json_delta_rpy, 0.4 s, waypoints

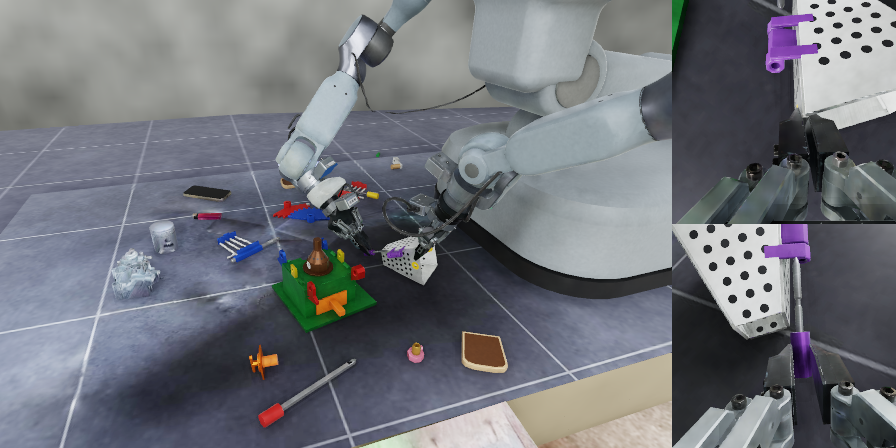R 288 -64 31, -44 64 -63, 87 48 -11, 12. L 220 52 70, 16 -41 -90, -90 -43 4, 3. Camera 642 747 584, -28 -83 -48, -95 31 0

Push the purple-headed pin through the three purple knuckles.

{"right": {"position": {"x": 0.6, "y": 2.4, "z": -10.9}, "rotation": {"roll": -0.6, "pitch": 0.3, "yaw": -1.2}, "grip": 0.00}, "left": {"position": {"x": 0.1, "y": 0.2, "z": -0.1}, "grip": 0.00}}
